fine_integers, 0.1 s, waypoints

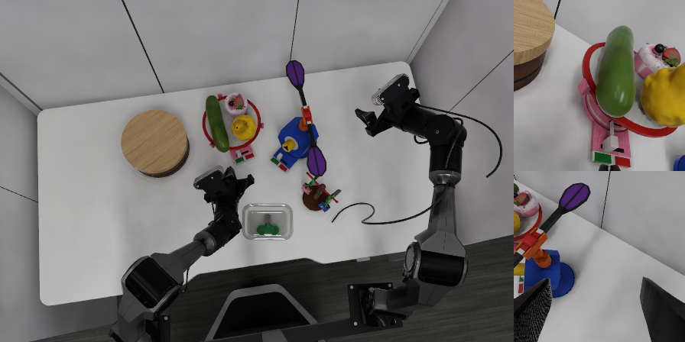R 455 -320 317, 65 37 -67, 55 -83 7, 69. L 393 34 101, 81 -11 -57, 17 -90 41, 0. Camera 65 2 1257, 27 -3 -96, -13 -99 0
45530,-32031,31711,-25950,-8238,-11901,6863,39332,3404,10110,24994,4909,12508,0

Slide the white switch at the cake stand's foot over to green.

45467,-31987,31772,-25836,-8147,-11886,7024,36683,409,17084,24090,-1345,11767,4110
